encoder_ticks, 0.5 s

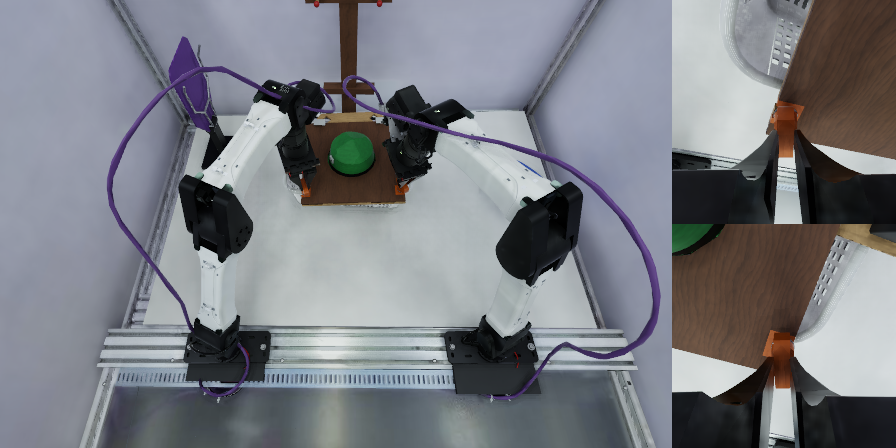R joints 28 107 102 -63 4 8, 362 -116 167, 37 12 -92, 33 -94 1, 12. L joints -26 123 126 -88 -6 -44, 360 126 164, 13 6 -99, 31 -95 -2, 12. Camera -117 18 842, 47 4 -88, 0 -100 -4
2366,3266,3208,1335,2093,2139,12,1748,3449,3482,1050,1978,1553,12

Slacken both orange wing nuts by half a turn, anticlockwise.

2318,3310,3276,1200,1824,1423,7,1761,3428,3452,992,1956,977,7
